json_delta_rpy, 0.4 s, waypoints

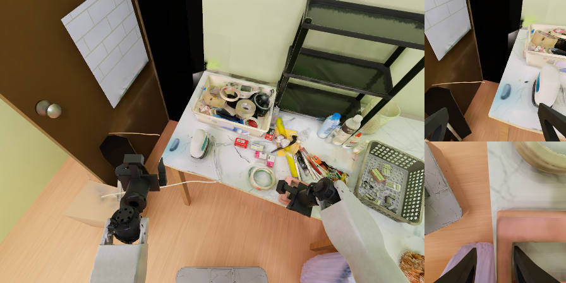R 383 -244 34, 10 23 -97, 91 -42 0, 35. L 455 258 248, 94 2 -33, 1 -100 -3, 89. Base. Camera 162 60 835, 53 -1 -85, 0 -100 1

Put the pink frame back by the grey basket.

{"right": {"position": {"x": 0.3, "y": -0.8, "z": 0.3}, "grip": 0.00}}
